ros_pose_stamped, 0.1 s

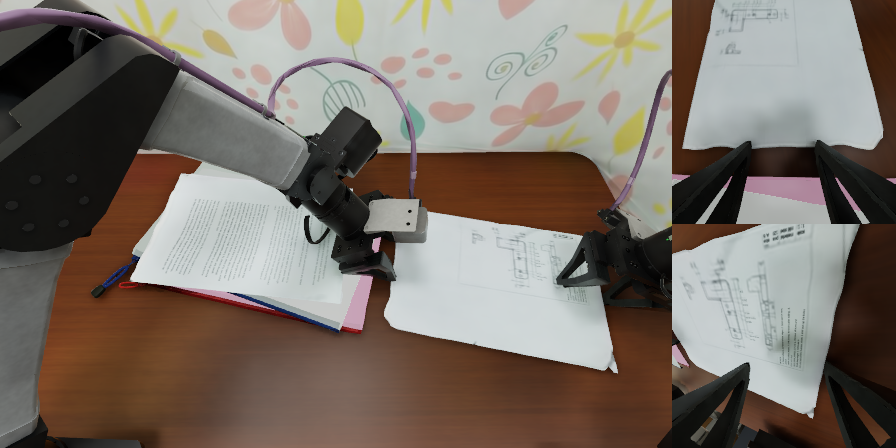R 240 -335 28, 5 37 -93, -16 -91 -37, 74. L 293 -67 14, -11 -64 -76, -98 18 0, 63. Camera -13 8 520, 58 2 -81, 3 -100 0
right_pose: {position: {x: 0.2403, y: -0.3347, z: 0.0284}, orientation: {x: -0.978, y: 0.082, z: -0.007, w: 0.190}}
right_gripper: {position: 0.0744}
left_pose: {position: {x: 0.2925, y: -0.0665, z: 0.0136}, orientation: {x: 0.601, y: -0.720, z: 0.224, w: 0.266}}
left_gripper: {position: 0.0631}

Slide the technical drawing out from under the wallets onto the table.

right_pose: {position: {x: 0.2351, y: -0.3499, z: 0.0330}, orientation: {x: -0.986, y: 0.084, z: 0.004, w: 0.144}}
right_gripper: {position: 0.0755}
left_pose: {position: {x: 0.2918, y: -0.0601, z: 0.0189}, orientation: {x: 0.609, y: -0.719, z: 0.211, w: 0.258}}
left_gripper: {position: 0.0630}
